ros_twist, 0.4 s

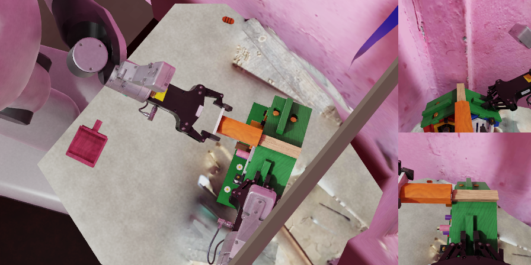R 535 -62 216, 6 87 -50, 100 -6 1, 12. L 427 12 263, 93 -9 -35, -10 -100 -1, 52. Camera 459 -202 1343, -5 17 -98, 96 29 0

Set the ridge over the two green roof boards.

right_twist: {linear: {x: 0.000, y: -0.001, z: 0.001}, angular: {x: 0.00, y: 0.00, z: 0.00}}
right_gripper: {position: 0.000}
left_twist: {linear: {x: 0.020, y: -0.001, z: 0.000}, angular: {x: -0.01, y: 0.00, z: 0.00}}
left_gripper: {position: 0.011}
